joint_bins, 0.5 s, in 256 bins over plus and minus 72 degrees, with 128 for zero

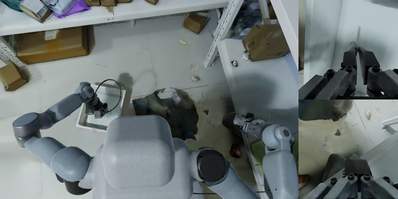R joints -139 49 94 123 -2 3 -55, 235 -472 372, 51 14 -85, 84 -31 44, 0. L joints 13 -41 60 -76 60 -46 26, 389 226 87, -9 -24 -97, 2 97 -24, 7. Camera -40 -23 1554, 32 -1 -95, -7 -100 -1

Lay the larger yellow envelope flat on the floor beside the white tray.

121 139 149 111 130 149 119 0 121 131 153 142 165 137 71 0
